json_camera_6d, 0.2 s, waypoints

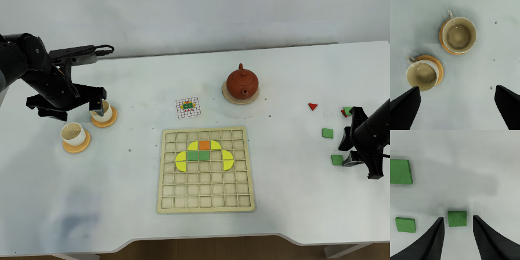R 353 59 645, -8 51 85, -6 85 -52, 34. L -264 -41 652, 8 38 92, 99 -12 -4, 83. Camera 630, -7 -53 -84
{"right": {"position": [0.353, 0.059, 0.645], "rotation": [0.995, 0.092, 0.035, -0.060, 0.853, -0.519], "gripper": 0.034}, "left": {"position": [-0.264, -0.041, 0.652], "rotation": [-0.100, -0.917, 0.386, 0.992, -0.124, -0.037], "gripper": 0.083}}

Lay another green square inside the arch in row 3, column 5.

{"right": {"position": [0.352, 0.064, 0.656], "rotation": [0.994, 0.098, 0.045, -0.060, 0.850, -0.523], "gripper": 0.035}, "left": {"position": [-0.264, -0.041, 0.652], "rotation": [-0.092, -0.917, 0.388, 0.992, -0.116, -0.039], "gripper": 0.084}}
